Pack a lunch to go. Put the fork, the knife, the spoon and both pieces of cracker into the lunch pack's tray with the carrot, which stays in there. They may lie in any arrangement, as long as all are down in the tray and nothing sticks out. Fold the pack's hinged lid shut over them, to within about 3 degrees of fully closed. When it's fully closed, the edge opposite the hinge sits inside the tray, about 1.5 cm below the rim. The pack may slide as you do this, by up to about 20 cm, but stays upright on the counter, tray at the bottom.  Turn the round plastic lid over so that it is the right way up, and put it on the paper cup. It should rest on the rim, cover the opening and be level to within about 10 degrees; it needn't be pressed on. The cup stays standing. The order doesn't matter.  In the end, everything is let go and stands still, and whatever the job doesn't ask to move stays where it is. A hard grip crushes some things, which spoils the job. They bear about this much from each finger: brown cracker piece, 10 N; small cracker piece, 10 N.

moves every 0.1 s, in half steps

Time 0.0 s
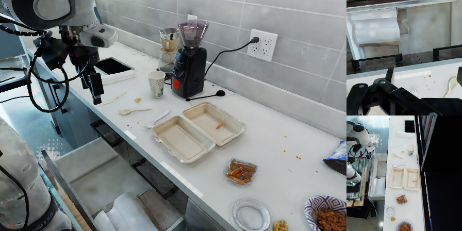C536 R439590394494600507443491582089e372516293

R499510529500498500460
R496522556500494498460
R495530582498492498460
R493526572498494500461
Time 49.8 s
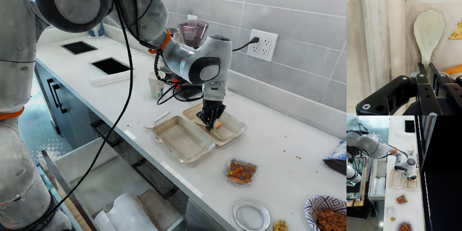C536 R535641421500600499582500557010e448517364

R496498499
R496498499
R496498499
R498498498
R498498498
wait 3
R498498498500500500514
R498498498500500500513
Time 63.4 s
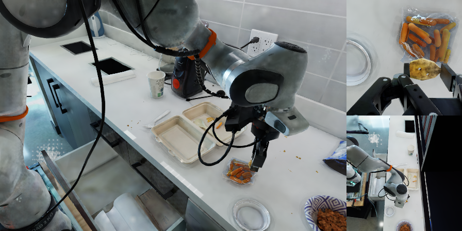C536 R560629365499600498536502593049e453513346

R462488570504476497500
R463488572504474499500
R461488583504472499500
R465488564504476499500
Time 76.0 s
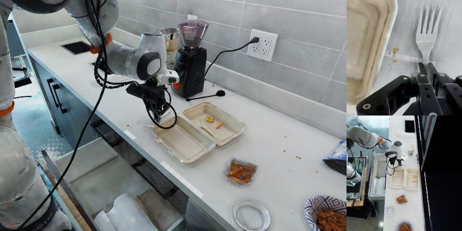C536 R483644441501600501419501558009e432507360

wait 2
R500456500
R500412500
R521388492498486502491
R539378480498472502491
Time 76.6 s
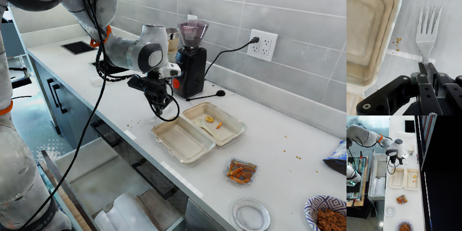C536 R486635442502600500417502556009e431506358

R562408470498456502491
R577444465499448504491
R583474466499444506491
R586490470499444506491
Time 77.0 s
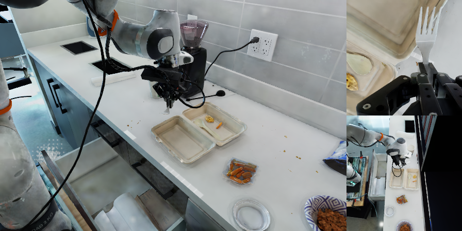C536 R498625438503600500406503534009e431505355

R587496475499442506491
R586498480499442506491
R588498481499440506491
R590498483499440506491
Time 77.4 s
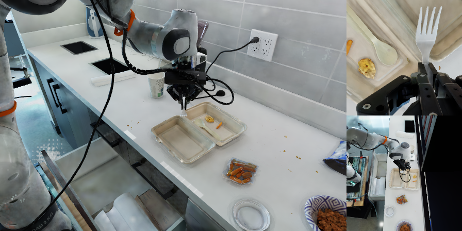C536 R512625434503600500400503507009e436507355

R592498483499440506491
R592498483499440506491
R594498482499440506491
R595496484499440504491
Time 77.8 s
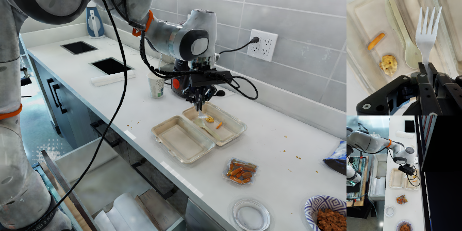C536 R526624430502600500402502478009e443511357

R593510485499442504491
R585524486499446504491
R562526492499458504491
R538538497501472504491
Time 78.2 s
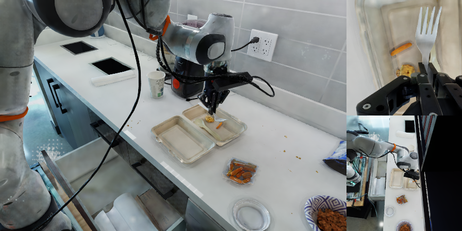C536 R537627428501600500410501456009e450515358

R517540503501484504491
R507538505500490502491
R505534507502492502491
R505526507502492500491
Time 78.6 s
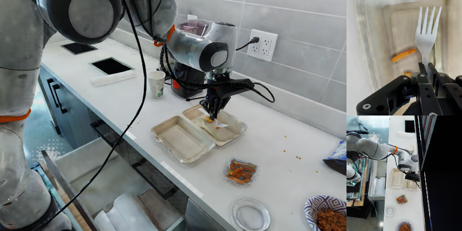C536 R538634427500600499412499453009e454518359

R505522507504494499491
R505518507504494499491
R503516507504494499491
R503518506
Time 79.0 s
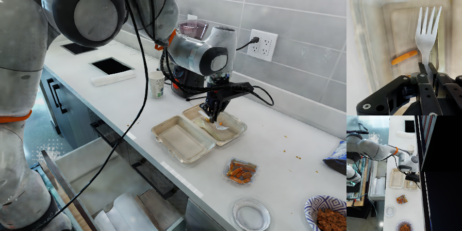C536 R538637427500600499412499453009e455520360

R503518506
R503512504
R503506504
R503502504
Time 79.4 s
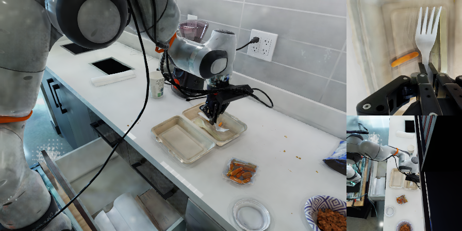C536 R539639428499600499412499453009e456521361

R503498504
R503498504
R503498504
hold
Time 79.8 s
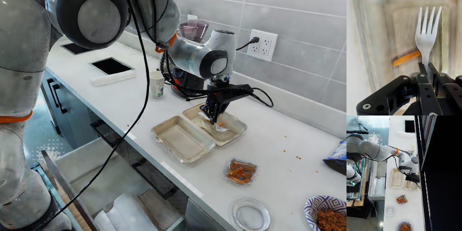C536 R539639428500600500413500451009e456521360

hold
hold
hold
hold
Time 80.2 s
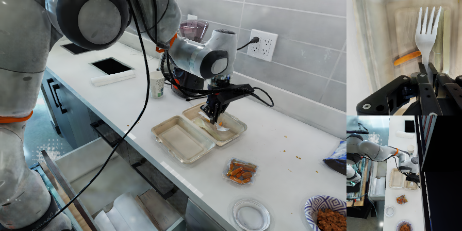C536 R539638428500600501413500451009e456521360

R496502499
R496502499
hold
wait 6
R500496500500502500514
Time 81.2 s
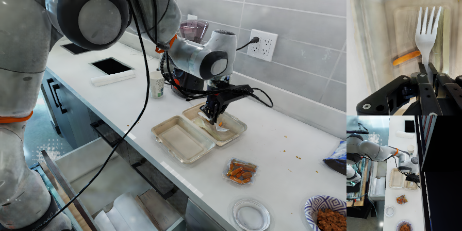C536 R539639428500600501413500450009e456521360

R500496498500502500513
R500496500500502500513
hold
R498454498
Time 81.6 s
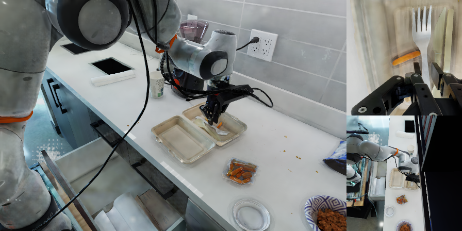C536 R539639428500600501413500450022e456520360

R497412496498502498500
R474404480492504489508
R450412463486506480508
R437440457484506479505
